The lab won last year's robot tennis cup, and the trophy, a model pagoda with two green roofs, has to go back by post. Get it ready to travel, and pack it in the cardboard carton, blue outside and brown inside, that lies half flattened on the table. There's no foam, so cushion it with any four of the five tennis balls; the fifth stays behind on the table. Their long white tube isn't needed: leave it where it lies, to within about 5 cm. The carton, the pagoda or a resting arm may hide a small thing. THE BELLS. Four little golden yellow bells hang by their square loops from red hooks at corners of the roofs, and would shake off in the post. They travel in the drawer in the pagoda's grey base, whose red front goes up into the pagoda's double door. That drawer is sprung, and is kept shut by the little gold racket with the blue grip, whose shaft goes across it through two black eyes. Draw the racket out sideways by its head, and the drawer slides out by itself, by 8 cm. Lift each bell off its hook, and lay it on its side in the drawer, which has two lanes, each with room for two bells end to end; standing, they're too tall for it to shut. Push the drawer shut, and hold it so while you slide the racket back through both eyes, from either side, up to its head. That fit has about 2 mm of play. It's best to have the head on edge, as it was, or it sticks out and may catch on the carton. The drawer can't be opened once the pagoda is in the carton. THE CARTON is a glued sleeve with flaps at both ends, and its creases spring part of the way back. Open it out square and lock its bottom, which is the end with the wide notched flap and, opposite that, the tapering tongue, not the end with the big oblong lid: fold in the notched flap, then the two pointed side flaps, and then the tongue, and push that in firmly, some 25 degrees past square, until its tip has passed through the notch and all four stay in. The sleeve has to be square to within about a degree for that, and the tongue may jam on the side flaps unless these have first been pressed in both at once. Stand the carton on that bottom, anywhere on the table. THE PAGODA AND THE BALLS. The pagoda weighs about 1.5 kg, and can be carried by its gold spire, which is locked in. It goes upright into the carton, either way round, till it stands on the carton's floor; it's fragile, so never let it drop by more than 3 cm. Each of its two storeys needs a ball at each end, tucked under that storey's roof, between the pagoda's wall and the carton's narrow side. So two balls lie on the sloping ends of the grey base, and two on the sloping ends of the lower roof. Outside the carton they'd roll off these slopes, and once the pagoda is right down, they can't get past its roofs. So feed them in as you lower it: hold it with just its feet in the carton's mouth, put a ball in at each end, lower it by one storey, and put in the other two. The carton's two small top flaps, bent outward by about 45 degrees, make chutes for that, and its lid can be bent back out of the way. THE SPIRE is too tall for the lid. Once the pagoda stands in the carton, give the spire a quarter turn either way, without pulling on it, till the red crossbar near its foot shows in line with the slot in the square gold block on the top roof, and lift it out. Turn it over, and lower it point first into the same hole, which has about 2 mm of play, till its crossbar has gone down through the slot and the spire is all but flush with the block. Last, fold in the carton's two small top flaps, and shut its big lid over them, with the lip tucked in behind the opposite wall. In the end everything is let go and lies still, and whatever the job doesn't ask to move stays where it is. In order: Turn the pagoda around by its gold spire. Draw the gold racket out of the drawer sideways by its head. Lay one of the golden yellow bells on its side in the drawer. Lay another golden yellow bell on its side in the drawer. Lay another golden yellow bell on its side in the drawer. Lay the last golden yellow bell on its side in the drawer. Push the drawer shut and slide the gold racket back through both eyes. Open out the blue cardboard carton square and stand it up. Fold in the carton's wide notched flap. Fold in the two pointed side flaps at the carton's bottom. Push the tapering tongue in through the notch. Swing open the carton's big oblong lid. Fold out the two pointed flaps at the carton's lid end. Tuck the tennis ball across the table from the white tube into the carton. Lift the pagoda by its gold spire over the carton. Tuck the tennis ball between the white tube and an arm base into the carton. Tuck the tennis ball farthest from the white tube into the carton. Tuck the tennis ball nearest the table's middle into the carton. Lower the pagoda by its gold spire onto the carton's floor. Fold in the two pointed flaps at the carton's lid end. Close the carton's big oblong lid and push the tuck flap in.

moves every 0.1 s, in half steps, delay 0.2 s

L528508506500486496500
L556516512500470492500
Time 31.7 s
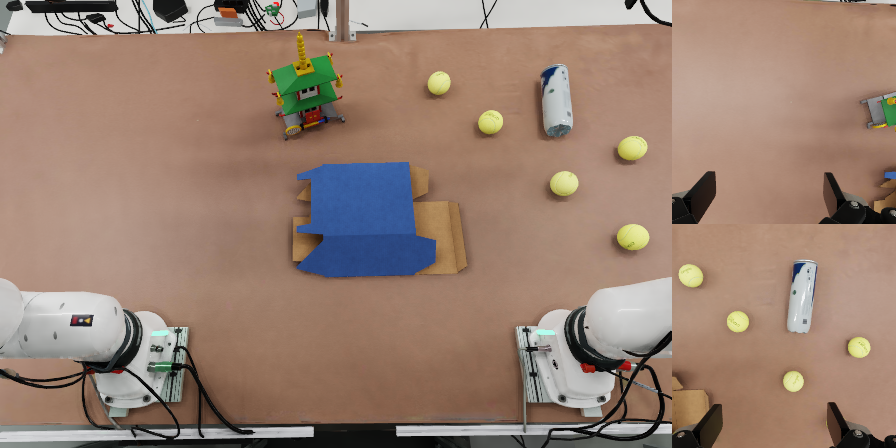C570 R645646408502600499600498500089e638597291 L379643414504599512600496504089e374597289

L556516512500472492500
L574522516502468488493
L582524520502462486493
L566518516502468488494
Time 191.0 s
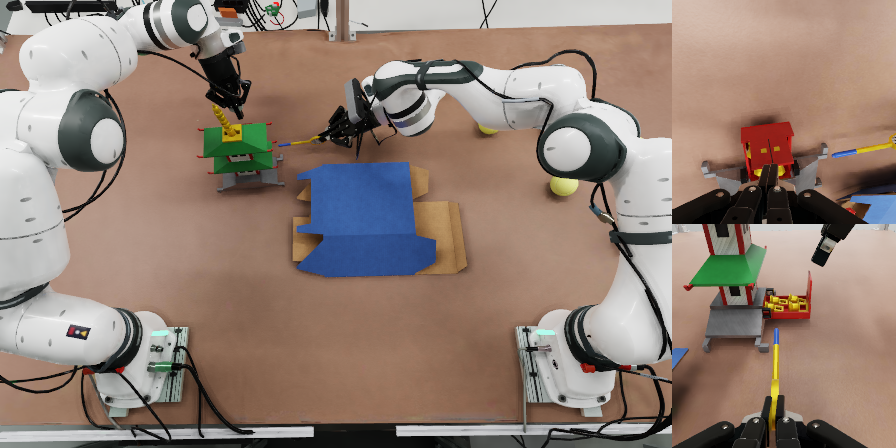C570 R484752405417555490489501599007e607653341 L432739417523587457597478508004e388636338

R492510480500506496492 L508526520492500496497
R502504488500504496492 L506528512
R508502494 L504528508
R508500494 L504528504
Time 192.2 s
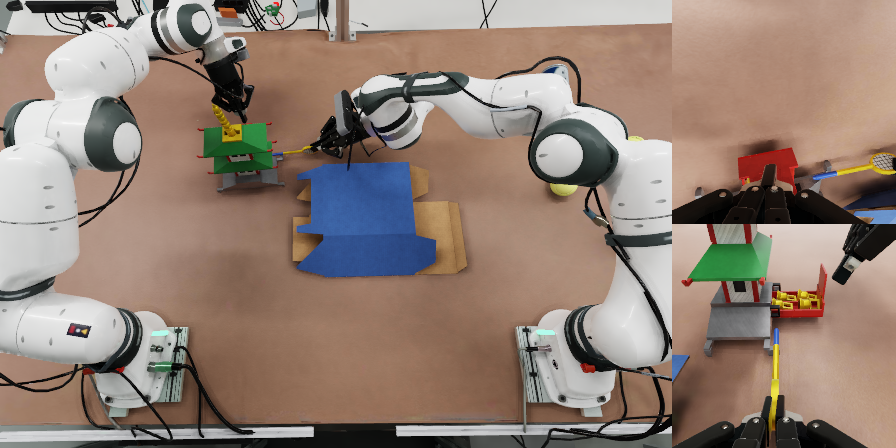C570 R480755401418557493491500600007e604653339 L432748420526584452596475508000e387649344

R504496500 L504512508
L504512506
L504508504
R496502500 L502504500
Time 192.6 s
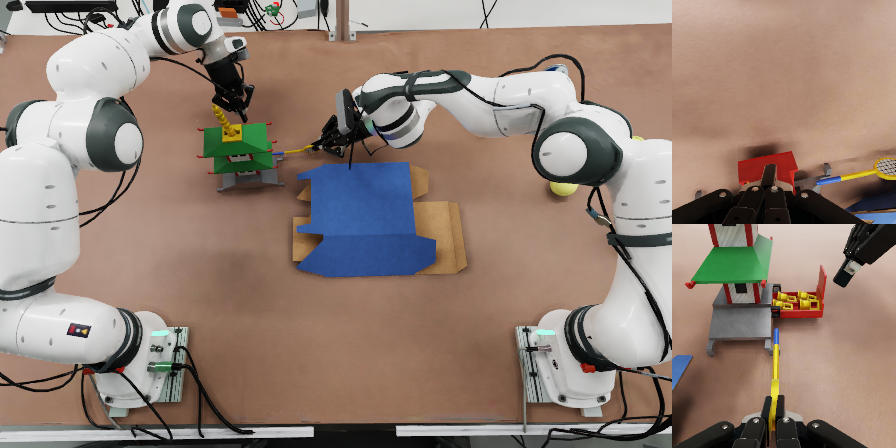C570 R481754401418557493491500600007e604652339 L432749421527584453596474508000e388650345

R496502500
L500494496
L500494496
L500494496
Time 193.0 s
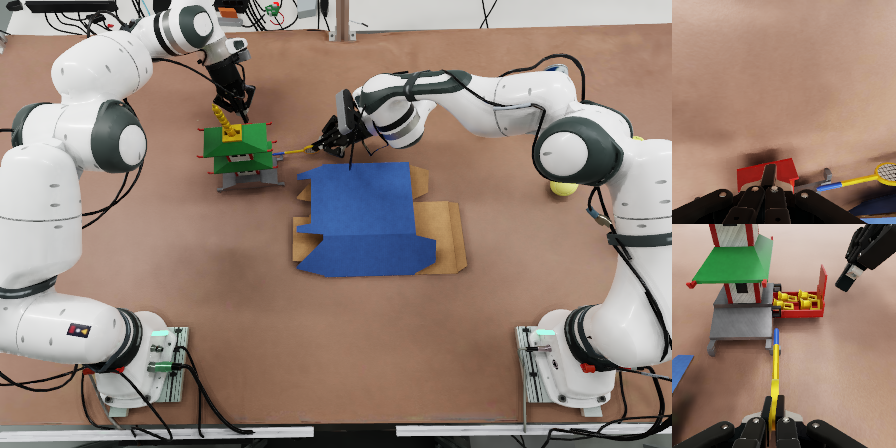C570 R481754400418557493491500600007e604652339 L433750421527584452596474508000e388652346

L500496496
L500496496
L500498496
L500498496
L498498498
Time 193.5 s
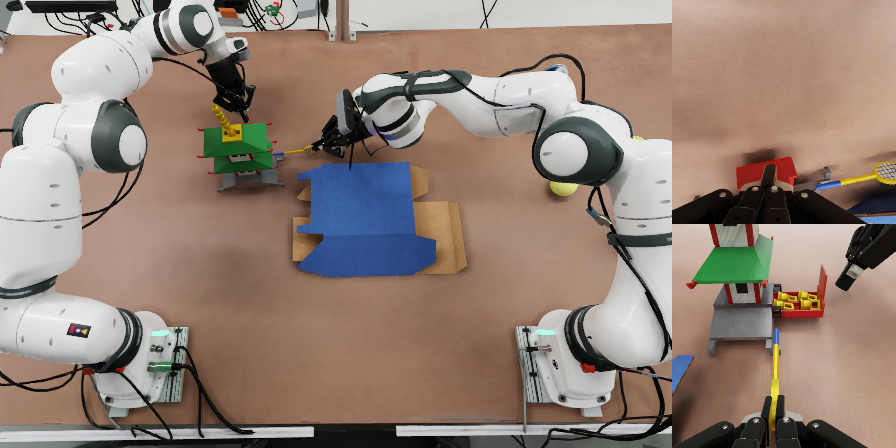C570 R481754400418557493491500600007e604652339 L433750421527583452596474508000e388652346

L498498498
L498498498
L498498498
R492500502500502502492 L498498482
R486498502 L500498466
R482494502500504506492 L502498450
R480492504500504506492 L504498442
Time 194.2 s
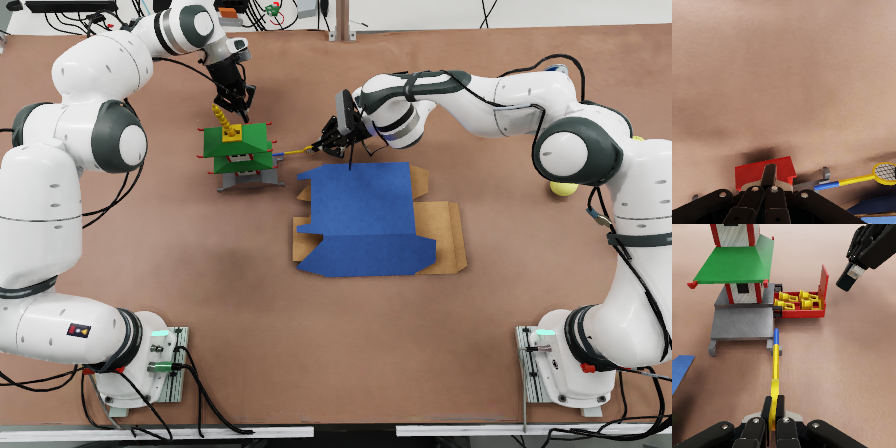C570 R481754400418557492491500600007e604652339 L433750421527583452596475509000e388651345

R478494506500504506492 L502496436
R478498508502504504492 L502496434
R478500510 L500498432
R478502510 L500498430
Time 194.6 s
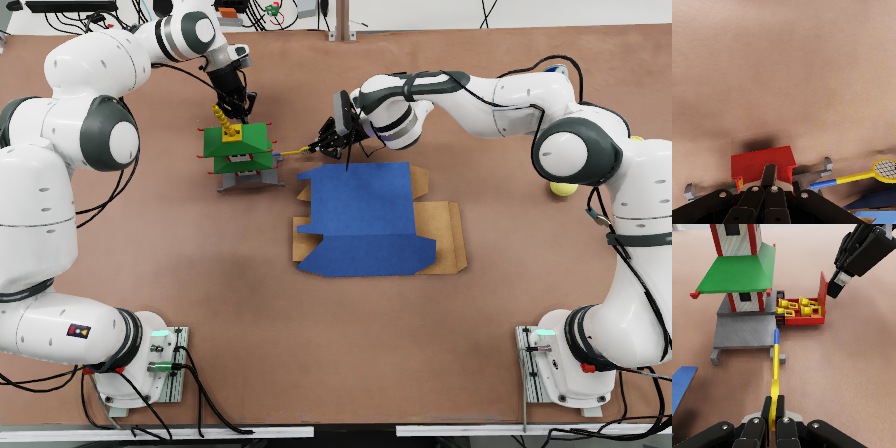C570 R478753399417555492491502600007e604652339 L434750414526583451596476510000e388645343

R482502510 L500500446504504496500
R486502510 L500500450504504496500
R490502510 L502500456504504496500
R494504510 L502502458504504496500
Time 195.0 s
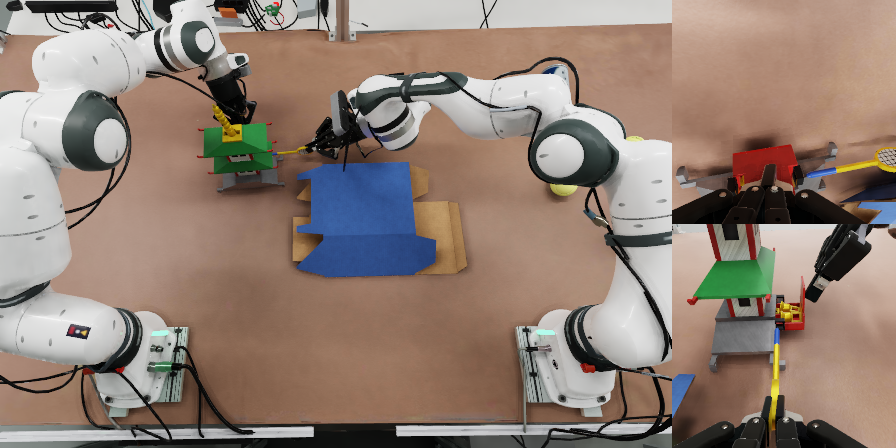C570 R476753398417555492492502600007e603653339 L434749407526583451597477511000e388637339

R494502508 L502502466506506496500
R496502506 L502502470506506496500
R498500504 L502502472506506496500
L502502474504506494500
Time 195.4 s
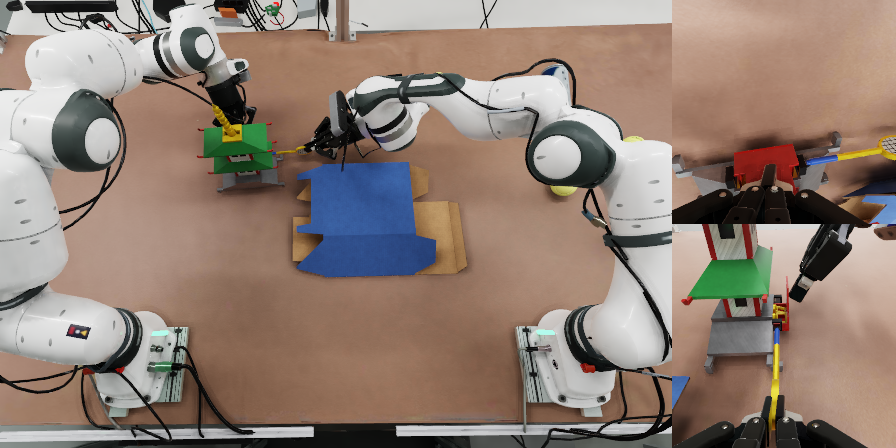C570 R475753399417555493493501600007e602654339 L434749402526583451597477511000e388633337

L502502474504504494500
L502502472506504494500
L502502478506504496500
L502500482506506496500
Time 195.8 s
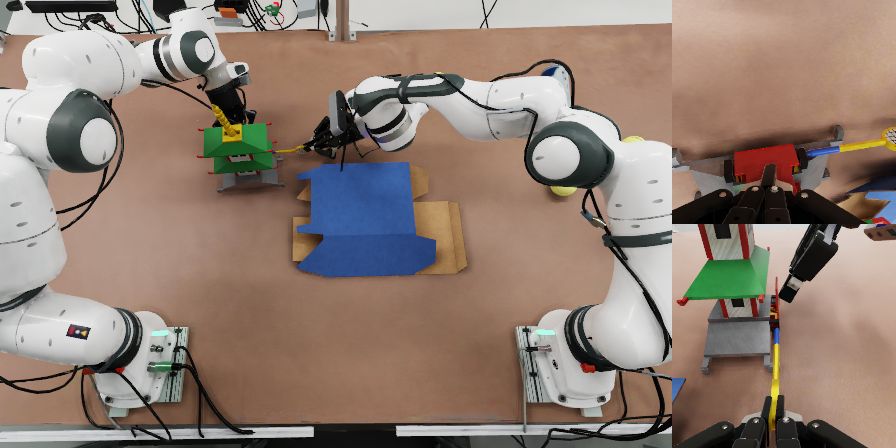C570 R475753400417555494493501600007e602655339 L435749399526583450597477511000e388631335

L502500486506506496500
L502500490506506494500
L502502492506506494500
L502502492504506494500
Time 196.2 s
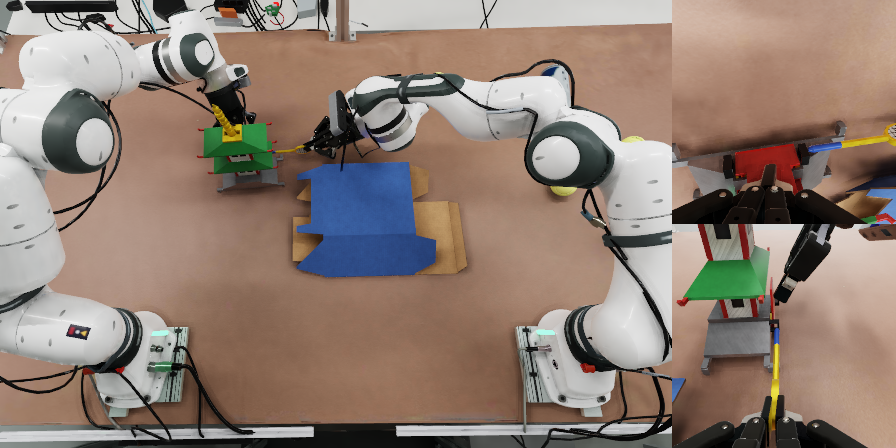C570 R475753400416555494493501600007e602655339 L435749398526583451597477511000e388629334

L502500492504504496500
L502500494
hold
hold
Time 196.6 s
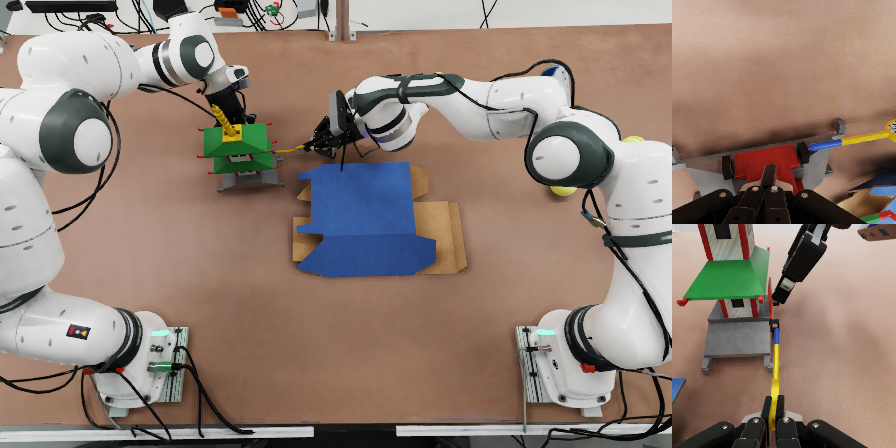C570 R475753400416555494493501600007e602655339 L435750397526584452596475509000e387628334

hold
hold
hold
R502498496
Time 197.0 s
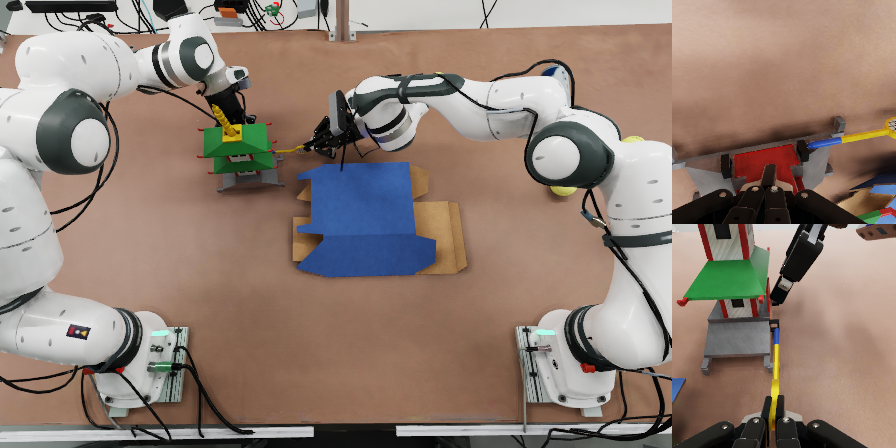C570 R475753400416555494493501600007e602655339 L435750397526584452596475508000e387628333

R502498492500498502492
R504498494
R504498494
R506502494
R506502492
R504504492
R504504492
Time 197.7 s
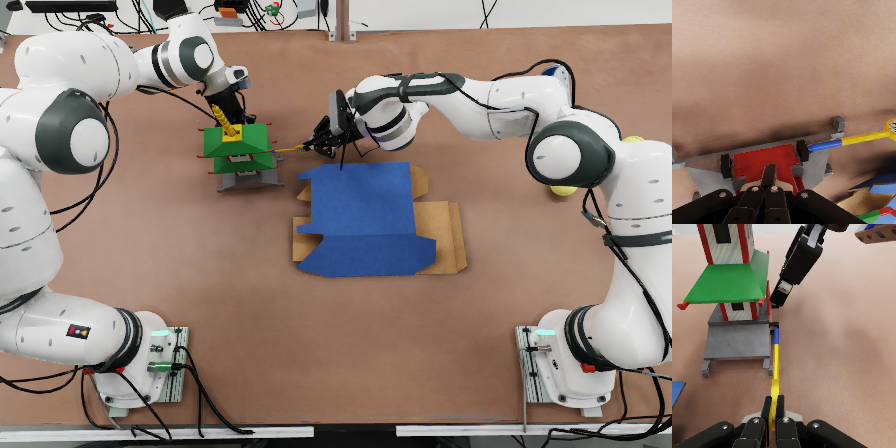C570 R475752400416554494494501600007e602655339 L435750397526584452596474508000e387628333

R504502494
R504502496
hold
hold
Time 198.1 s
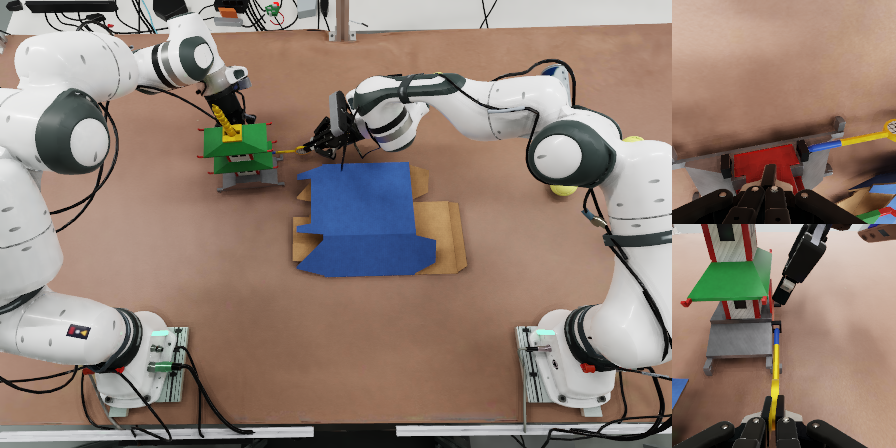C570 R475753399416554494493501600007e602655339 L435750397526584452596474508000e387628333

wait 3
R496498498
R494498498
R490498498
R488498498
R484500498
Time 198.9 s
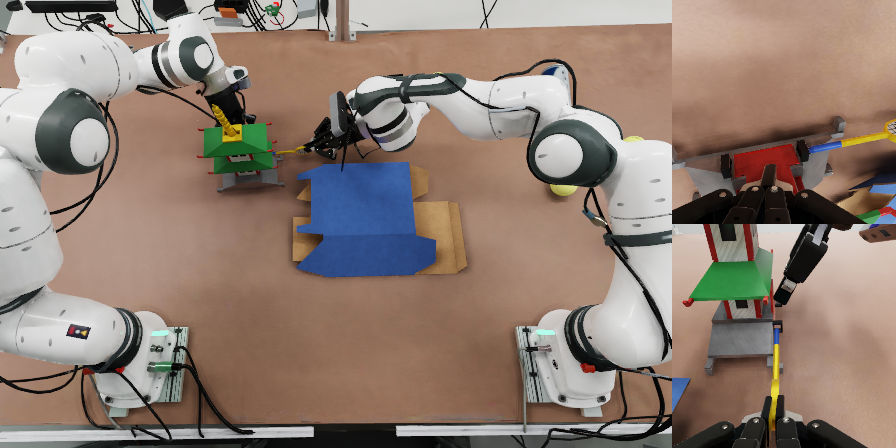C570 R475753399416554493493501600007e603655339 L435750397526584452596474508000e387628333

R480502498
R472502500
R462502498
R454502498
R450504500
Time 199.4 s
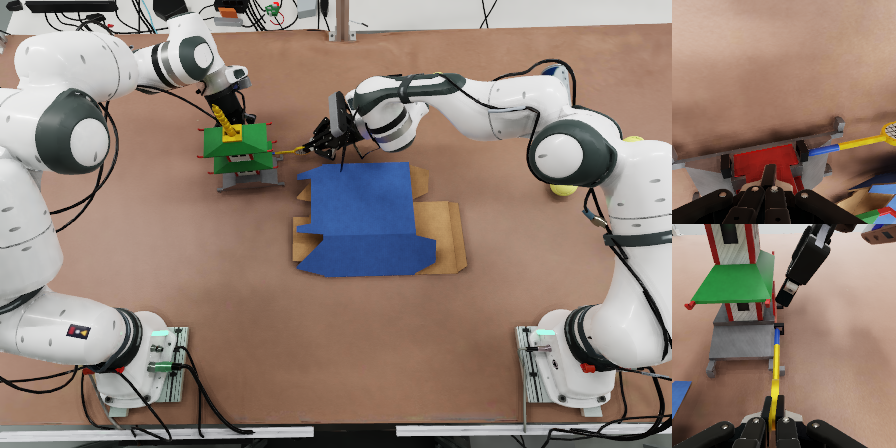C570 R474752398416553493492501600007e602655339 L435749397526584452596474508000e387628333

R448508502
R450510504
R452512506
R454512506
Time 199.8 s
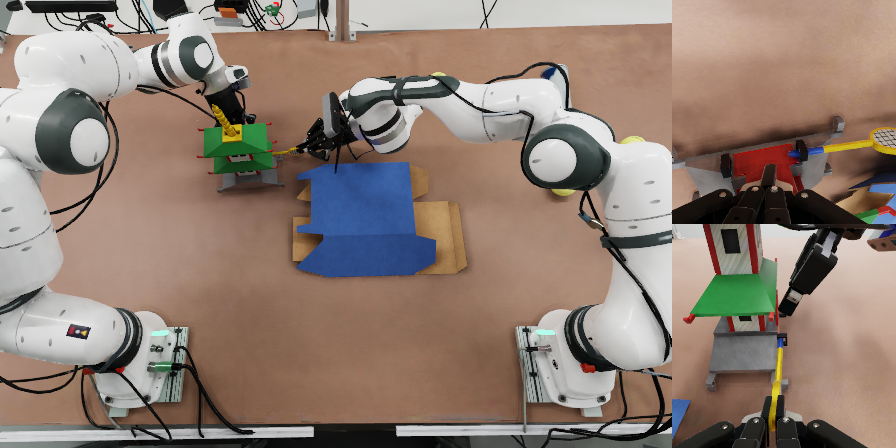C570 R469751397415553493492501600007e600656338 L435749397526584452596474508000e387628333

R456512508
R460512508502500494492
R464512508502500494492
R466512508502500494492
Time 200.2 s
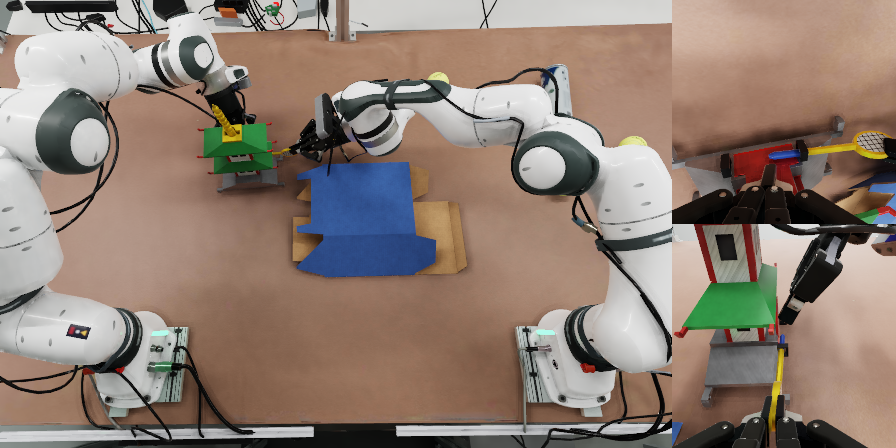C570 R465751396415552493493501600007e596658337 L435749397526584452596474508000e387628333

R468512508
R468512508
R472512510
R478512510
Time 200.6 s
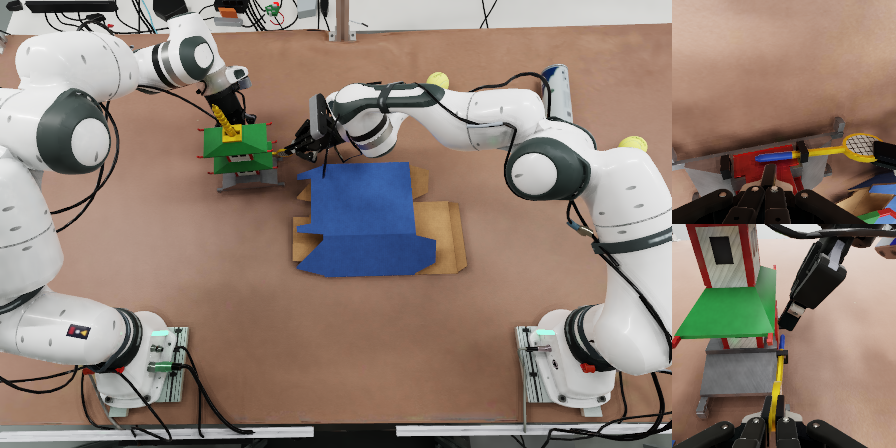C570 R461751396415553493493501600007e594660335 L435750397526584452596474508000e387628333

R484512510
R488510510
R488510510
R488510510
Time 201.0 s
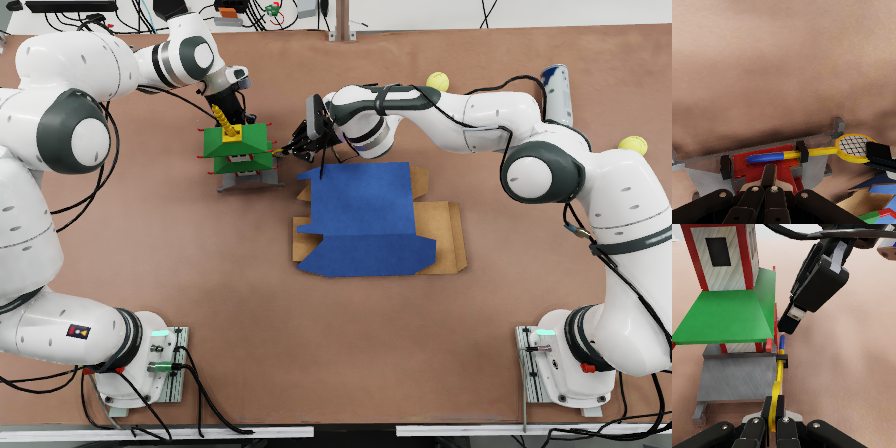C570 R460751396415553494493501600007e592661335 L435750397526584452596474508000e387628333

R488508508
R492506508
R496506506
R500504504
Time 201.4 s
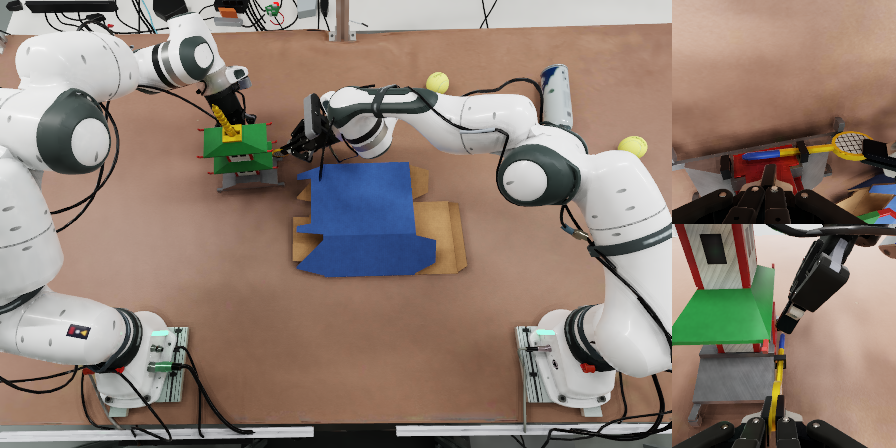C570 R458752396416554493492500600007e591662334 L435750397526584452596474508000e387628333

R504502504
R506502504
R506500504
R506500504
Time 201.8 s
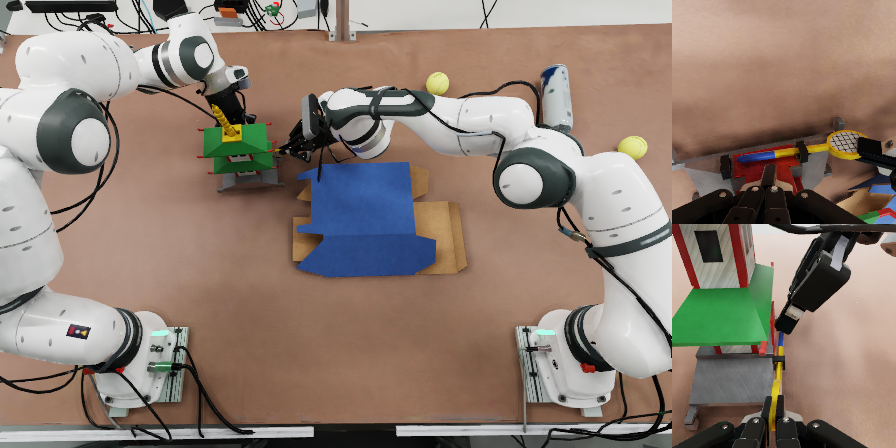C570 R458753397416554493492500600007e590663334 L435750397526584452596474508000e387628333

R506500504
R506500502
R504500502
R504500502
R504500502
R504500502500498502492
R502500502500496504492
R500502502500494506492
R498502502500494508492
R494500500500494508492
R490498498502496508492
R488498498502496506492
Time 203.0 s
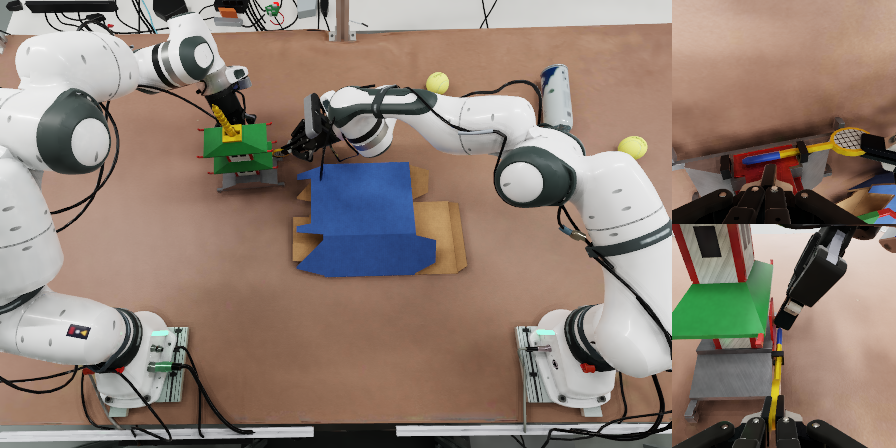C570 R459753397416554492491502600007e591664335 L435750397526584452596474508000e387628333

R488496498502496506492
R488496496502496506492
R488496496502498506492
R490496496
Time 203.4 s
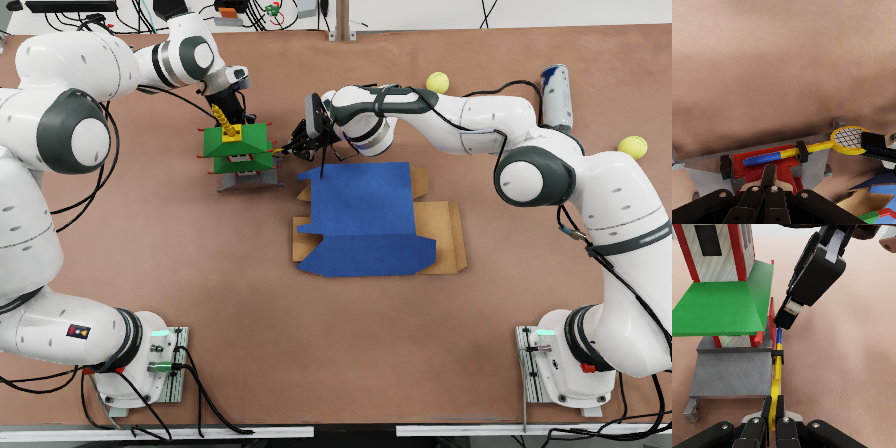C570 R459754397416553491490502599007e591665335 L435750397526584452596474508000e387628333

R492494496
R494494496
R496494496
R498494496
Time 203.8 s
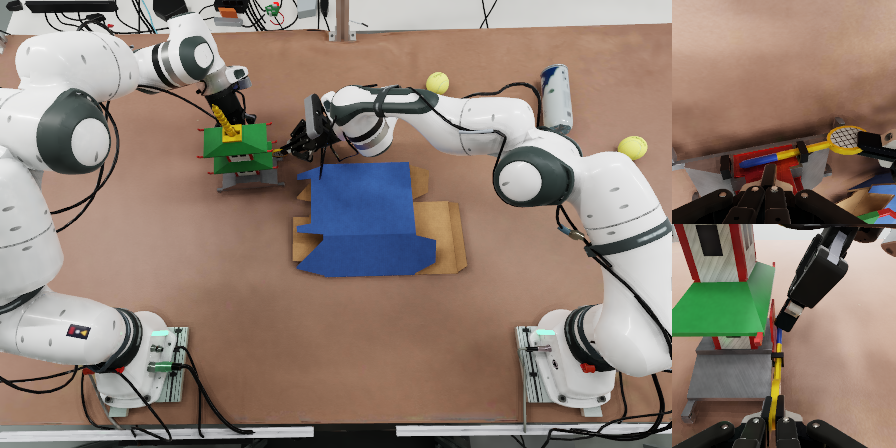C570 R458754397415551491489501599007e592666335 L435750397526584452596474508000e387628333

R500496496
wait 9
R500498496500500498492
R498498496
R496498496500500496492
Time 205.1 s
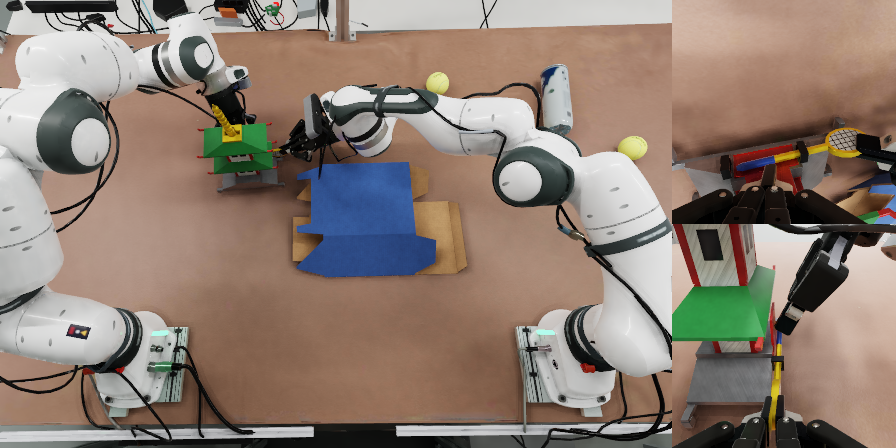C570 R457753397414551491489500599007e591667335 L435750397526584452596474508000e387628333

R492498496
R490498496
R488500498
R486500498
R484500500
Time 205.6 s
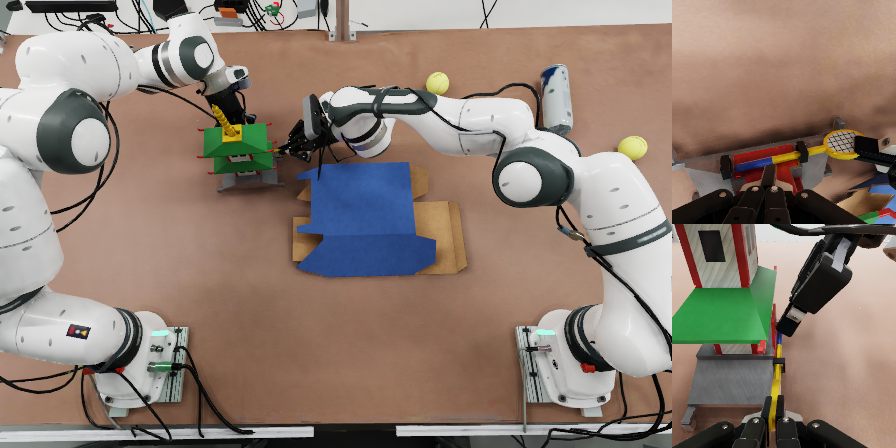C570 R457753397415551491489500599007e591666335 L435750397526584452596474508000e387628333

R480500500
R474500500
R476502500
R472502500
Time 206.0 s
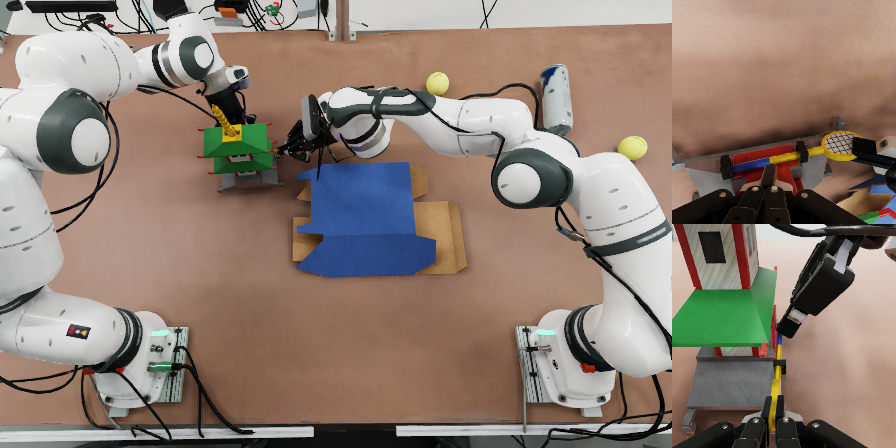C570 R456753396415552491490500599007e590666334 L435750397526584452596474508000e387628333

R472504502
R474504502
R476506502
R480508504
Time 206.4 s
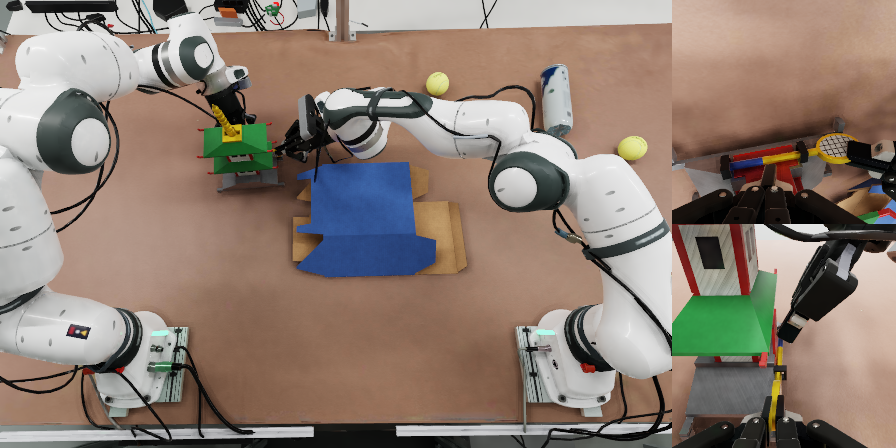C570 R454752396415552492490499600007e589666333 L435750397526584452596474508000e387628333

R482506504
R484506504
R484506504
R486506504
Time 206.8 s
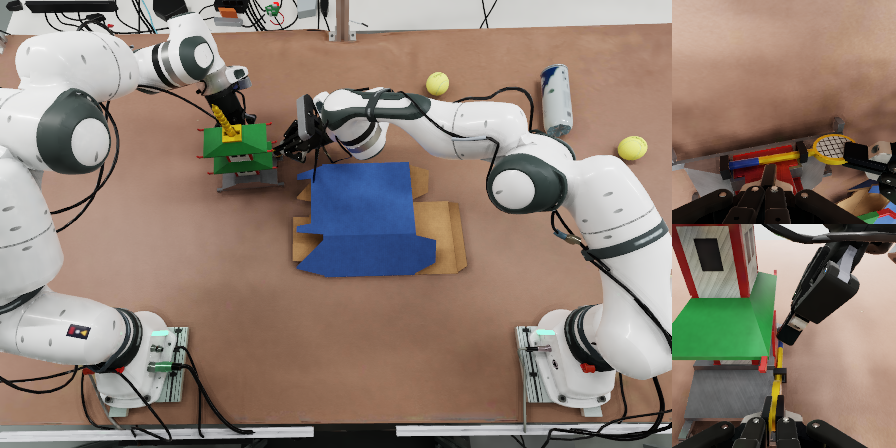C570 R454752396415552492490500600007e588667333 L435750397526584452596474508000e387628333

R490506504
R494504506
R500500506
R504498506
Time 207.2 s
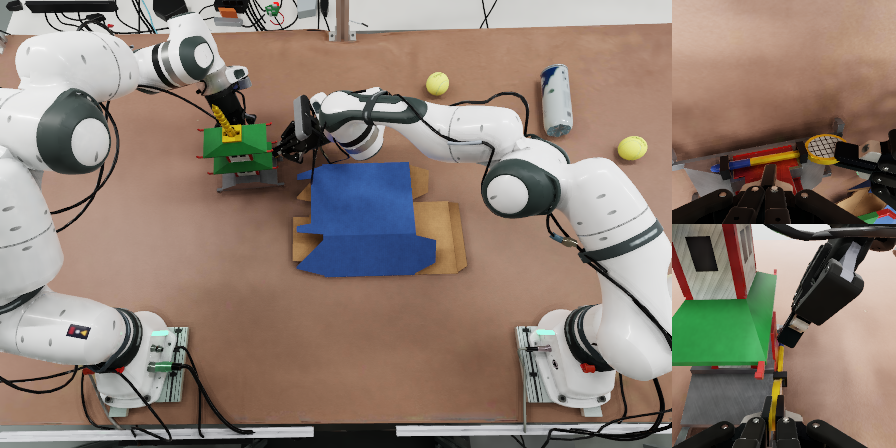C570 R452753396415552491490501599007e587670332 L435750397526584452596474508000e387628333

R504498506
R504498506
R504498506
R504498506
R504498506
R504498506
R504498506
R502498506
R502498504
R502498504
R502498506
R502498506
R502498506 L498500508
R502498508 L498498518
R502498508 L496476538
R502498506 L494456556
R502498506 L494458550
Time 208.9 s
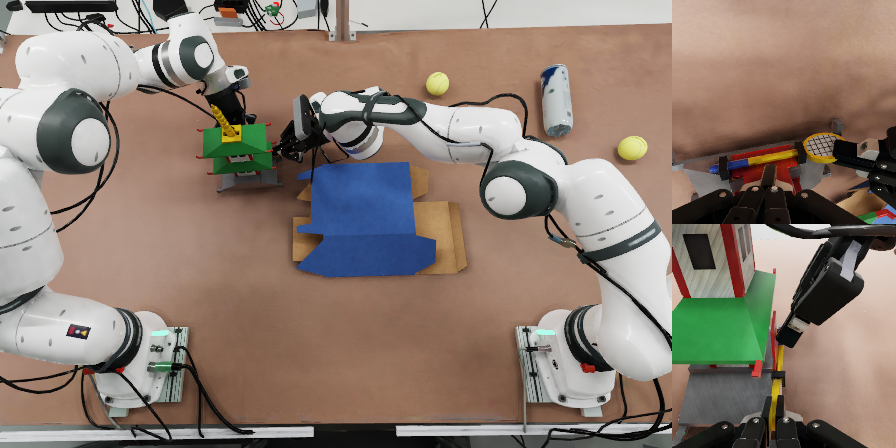C570 R451753396415552490489500599007e586670332 L435749397526584452596474508000e387628333

R502498506 L492444548496504504500
R502498504 L492438542494508508500
L494438540494510508500
R500498504500500498516 L496430536494514512500
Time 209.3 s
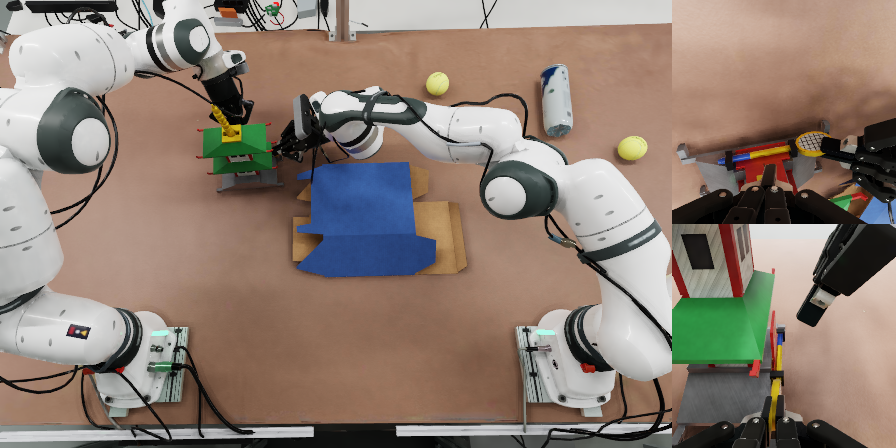C570 R452753396415552491489500599007e586671332 L434741403525585453597475507000e387628333

R500498504500500498516 L500426530496518516500
R500498502500500498516 L502420524496522520500
R498500496500498500507 L504446520496516516500
R494504484 L510444512496520518500
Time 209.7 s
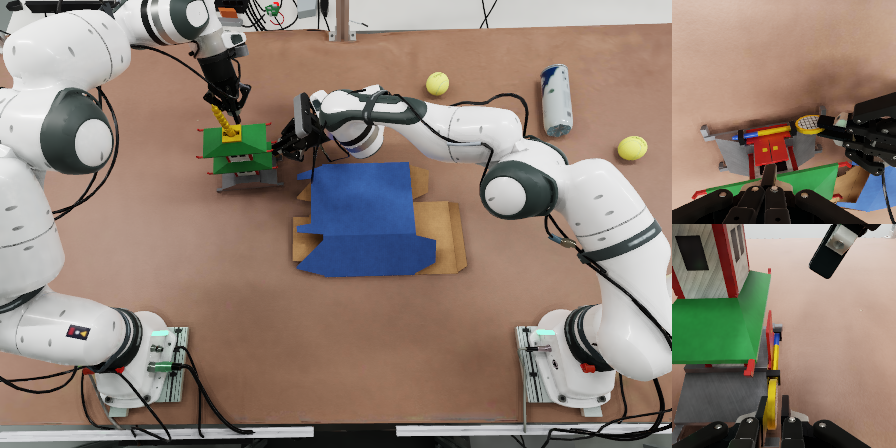C570 R452753398415553492491500600019e586671332 L433729407516586451598482501000e388629334

R494504482 L512444504498524522500
R494504484 L512446502498524522500
R516492488 L524440490500526526500
R540478496 L532438480502530530500
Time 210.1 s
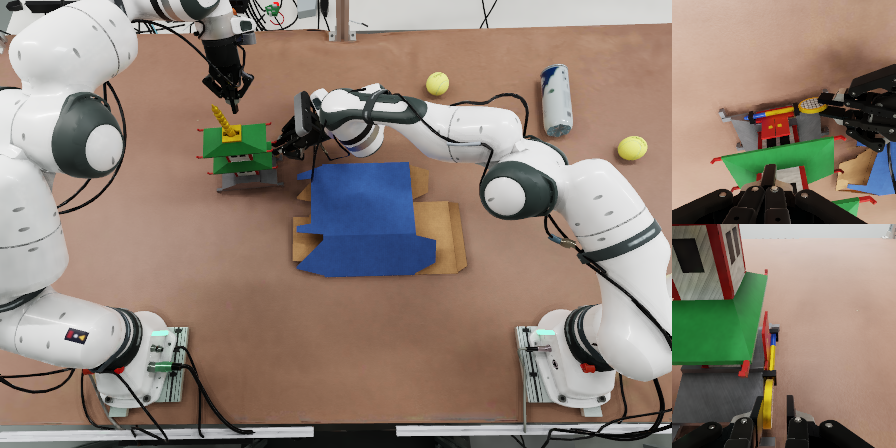C570 R452752398415553492491500600023e587670332 L434718407502587450599492490000e393630333

R546476498 L526456482502524524500
R562466498 L534462472504526524500
R572458494498500500500 L536466460506526526500
R564462488 L526472462504522522500
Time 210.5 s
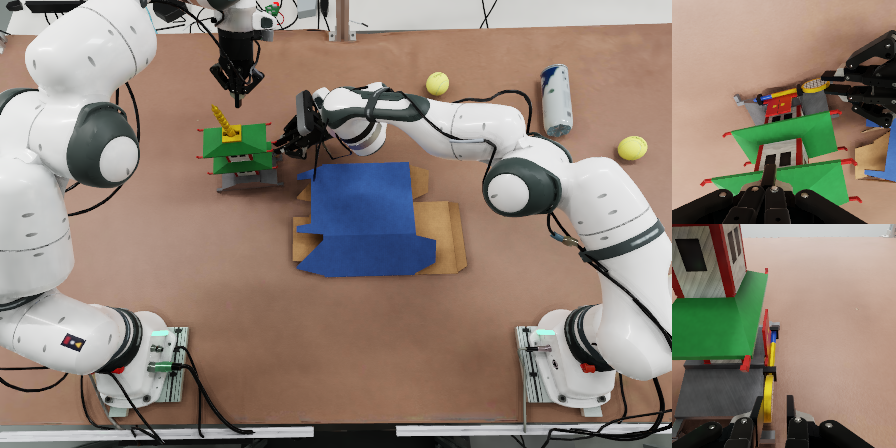C570 R454752399416553492490500600023e588668333 L439709403484587454597505477000e400630331

R576468484486502500500 L530468448506524524500
R588476480478504498500 L530466438508526524500
R584484478476504498500 L524472440508524522500
R592480476468508498500 L526476426510526524500
